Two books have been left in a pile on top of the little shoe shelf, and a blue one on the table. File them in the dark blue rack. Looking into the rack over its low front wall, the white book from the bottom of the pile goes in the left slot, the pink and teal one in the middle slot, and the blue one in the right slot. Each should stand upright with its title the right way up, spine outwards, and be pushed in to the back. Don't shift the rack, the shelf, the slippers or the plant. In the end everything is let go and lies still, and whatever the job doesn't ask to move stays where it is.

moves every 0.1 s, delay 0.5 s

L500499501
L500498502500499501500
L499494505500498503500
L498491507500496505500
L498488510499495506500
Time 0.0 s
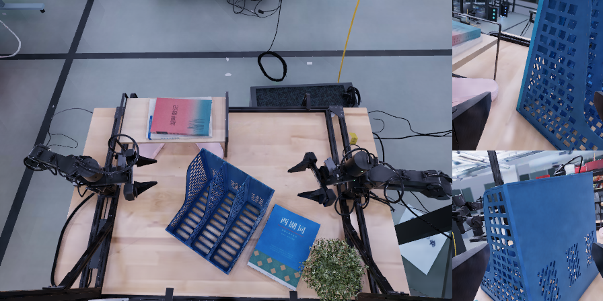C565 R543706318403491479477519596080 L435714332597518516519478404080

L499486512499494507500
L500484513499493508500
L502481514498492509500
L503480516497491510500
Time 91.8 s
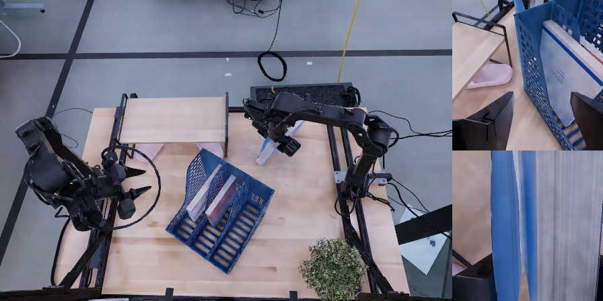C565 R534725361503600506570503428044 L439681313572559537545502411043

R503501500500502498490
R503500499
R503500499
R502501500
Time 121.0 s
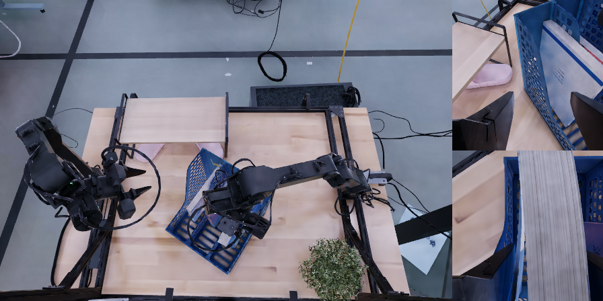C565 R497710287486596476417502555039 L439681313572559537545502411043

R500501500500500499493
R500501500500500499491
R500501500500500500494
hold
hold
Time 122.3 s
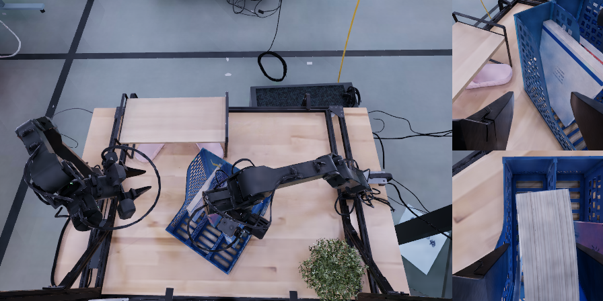C565 R497710287486596476417501555053 L439681313572559537545502411043

R501478502492500504500
R501471502490500506500
R501471502490499507500
R508466506489499507500
R515460510487500508500
R519457511486500509500
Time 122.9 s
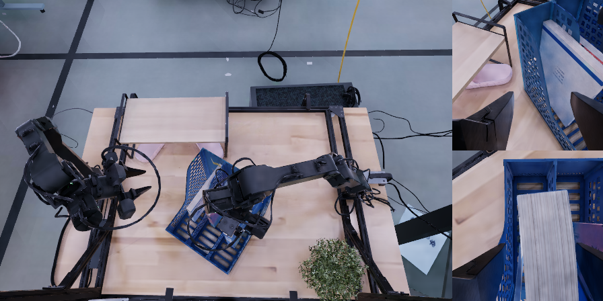C565 R497708287484595473417502556054 L439681313572559537545502411043

R519457511486500509500
R511475507492500506500
R503491503498500502500
hold
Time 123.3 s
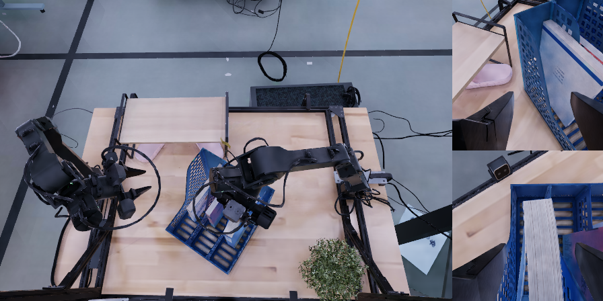C565 R500692289474587457417503556054 L439681313572559537545502411043

hold
hold
hold
hold
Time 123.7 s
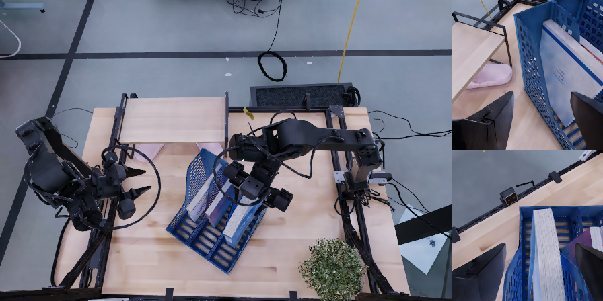C565 R504681292467578447417502556054 L439681313572559537545502411043

hold
hold
hold
hold
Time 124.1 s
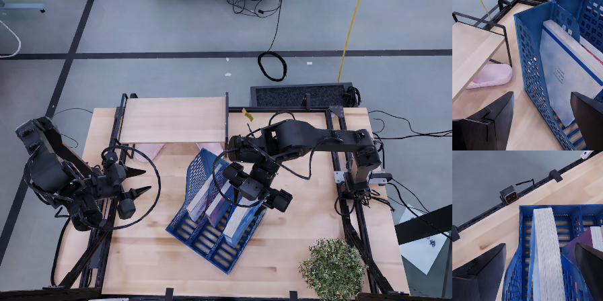C565 R504681292467579447417502555054 L439681313572559537545502411043

hold
hold
hold
hold
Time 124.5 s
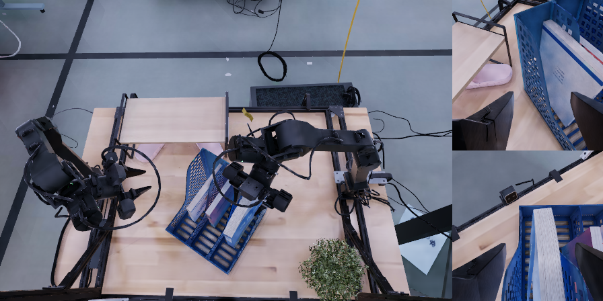C565 R504681292467578447417502555054 L439681313572559537545502411043

hold
hold
hold
hold
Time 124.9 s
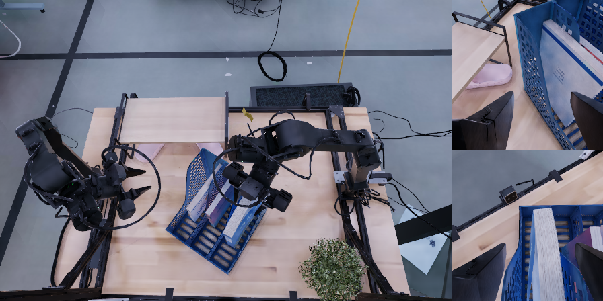C565 R504681292467578447417502555054 L439681313572559537545502411043

done
